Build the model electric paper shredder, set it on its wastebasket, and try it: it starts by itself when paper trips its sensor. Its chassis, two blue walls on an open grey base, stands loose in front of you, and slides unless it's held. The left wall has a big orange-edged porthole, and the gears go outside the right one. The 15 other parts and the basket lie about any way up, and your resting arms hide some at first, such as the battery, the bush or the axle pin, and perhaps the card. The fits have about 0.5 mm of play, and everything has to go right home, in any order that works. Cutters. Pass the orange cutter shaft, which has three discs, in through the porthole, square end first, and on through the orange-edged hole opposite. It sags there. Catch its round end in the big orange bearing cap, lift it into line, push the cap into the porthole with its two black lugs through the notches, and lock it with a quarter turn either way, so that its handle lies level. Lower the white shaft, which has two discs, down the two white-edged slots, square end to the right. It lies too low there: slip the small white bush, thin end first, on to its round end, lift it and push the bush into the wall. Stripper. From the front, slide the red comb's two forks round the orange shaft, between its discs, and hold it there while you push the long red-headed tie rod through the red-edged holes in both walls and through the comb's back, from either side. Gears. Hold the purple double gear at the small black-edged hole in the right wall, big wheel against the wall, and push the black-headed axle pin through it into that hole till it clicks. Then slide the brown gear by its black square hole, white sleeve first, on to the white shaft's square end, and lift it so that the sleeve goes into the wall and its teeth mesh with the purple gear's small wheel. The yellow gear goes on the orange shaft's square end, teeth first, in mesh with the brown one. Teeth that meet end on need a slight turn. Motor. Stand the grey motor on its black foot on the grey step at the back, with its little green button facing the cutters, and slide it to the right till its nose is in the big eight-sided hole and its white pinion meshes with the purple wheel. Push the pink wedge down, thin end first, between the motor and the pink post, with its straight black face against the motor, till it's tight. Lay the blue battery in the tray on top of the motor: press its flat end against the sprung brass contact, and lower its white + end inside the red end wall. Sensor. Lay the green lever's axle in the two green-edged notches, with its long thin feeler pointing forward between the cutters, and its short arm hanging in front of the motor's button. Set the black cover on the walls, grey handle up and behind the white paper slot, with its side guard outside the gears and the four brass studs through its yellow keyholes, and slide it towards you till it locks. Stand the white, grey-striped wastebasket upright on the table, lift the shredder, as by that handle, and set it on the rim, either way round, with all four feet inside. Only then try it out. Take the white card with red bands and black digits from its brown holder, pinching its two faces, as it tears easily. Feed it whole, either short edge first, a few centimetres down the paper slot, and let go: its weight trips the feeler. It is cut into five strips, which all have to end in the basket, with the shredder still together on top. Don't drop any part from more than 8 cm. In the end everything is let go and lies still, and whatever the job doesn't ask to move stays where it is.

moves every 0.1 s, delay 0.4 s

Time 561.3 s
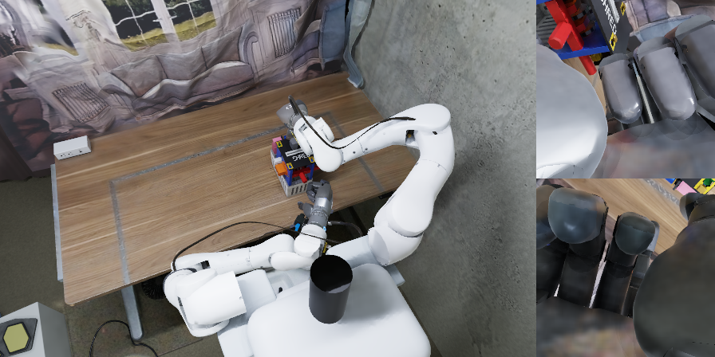C557 R517730450516596523509522403024e604674401 L531756406444538574569473567093e444745329

R496501505503499511500 L495512504
R493500509506497515500 L498502501
R496503513506495517500
R497505514505493517500 Le505506491
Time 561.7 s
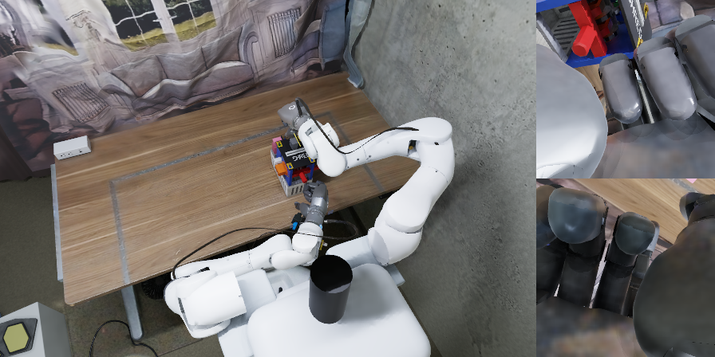C557 R515730452504596528506528404024e610684398 L530766411443539573569474568093e445748324

R504504517505490515500 Le506507489
R509504519504487513500
R518507520503485509500
R522508519503484506500e522499464
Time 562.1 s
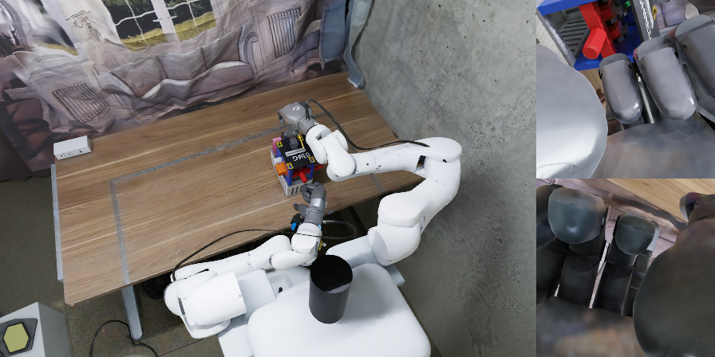C557 R512732456481592534506536407024e620693388 L529766412443538573569474567093e445748323

R527513514501483503500
R529514510501481503500e509513477 Le506506490
R540516508502478502500e507509482 Le507506490
R548518507502479501500
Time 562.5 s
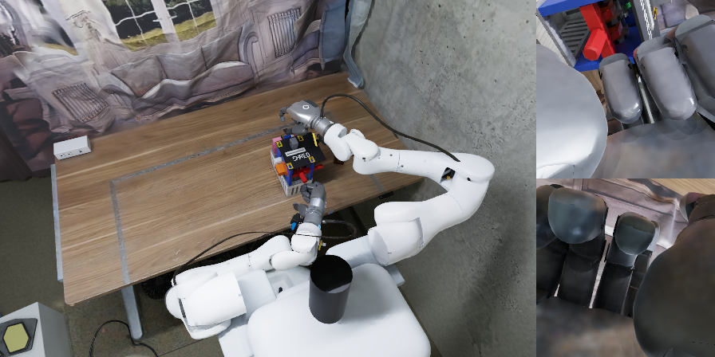C557 R515734462462587531520541411024e632693375 L529767412443539572568474568093e446750320

R550519503502483499500
R546516501503487499500e497521499
R535511500503490499500e495527500
R534509498503492500500 Le506505492
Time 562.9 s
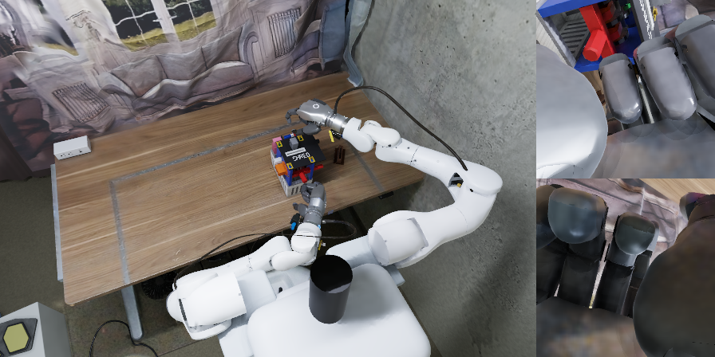C557 R525739462452585521544544421024e634696369 L529767412443539572568474568093e447751319

R535506496505493499500 Le506505492
R536508494505493499500
R523505497503496499500e496517499
R522505496503498500500e498519495
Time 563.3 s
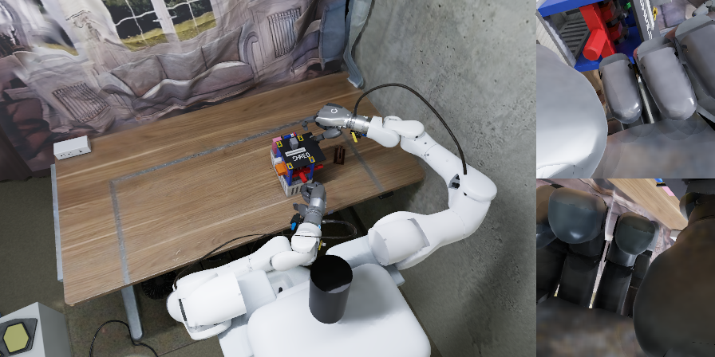C557 R541745460451586516559546433024e633702368 L529766412443539573569474568093e447751318

R528503491505497500500
R536505490506497499500
R523504494503498500500 Le505504494
R522504492503500500500e503508490 Le506504493
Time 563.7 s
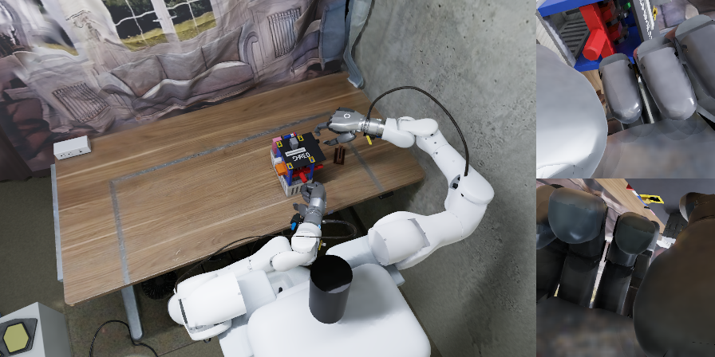C557 R550748457451586516564548440024e633705368 L529767412443539572568474568093e448752316

R527506488506499499500e506509483
R531506486506500500500
R522501492504501501500
R518502493503501500500
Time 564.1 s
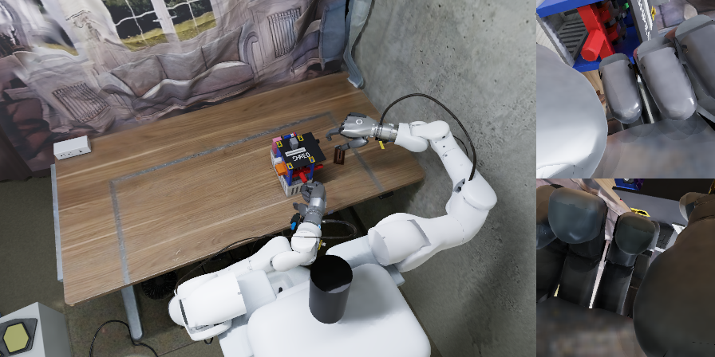C557 R560751453452586520567550445024e634706364 L529766412443539572569474568093e448752315

R517503492503501500500
R516502492503501500500
R513502493503501500500
R510501495
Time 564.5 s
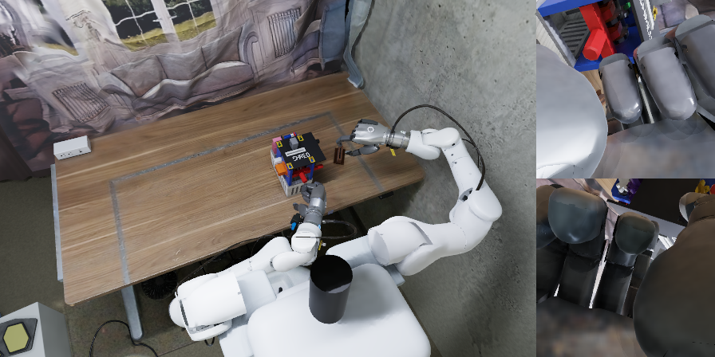C557 R570753449453585525568553449024e636708358 L529767412443539572568474568093e449753315

R508501496502501500500 Le505503496
R508500497 Le505503495
R508500497502501501500e503496494
R507501497
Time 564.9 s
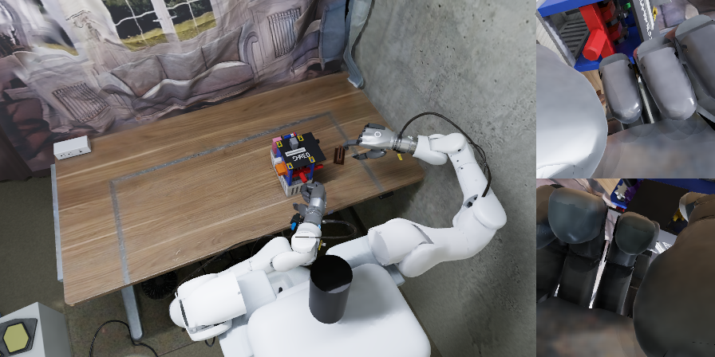C557 R575754446454584528568554451024e638709354 L529767412443539572568474568093e449753314

R508504496501500499500
R505502498
R502499500
hold
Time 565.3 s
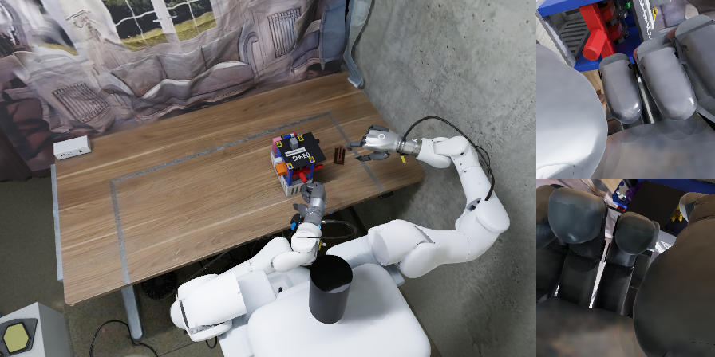C557 R577754445453583531567556451024e639709352 L529767412443539572568474568093e450753313

hold
hold
Le495495513
Le488488525
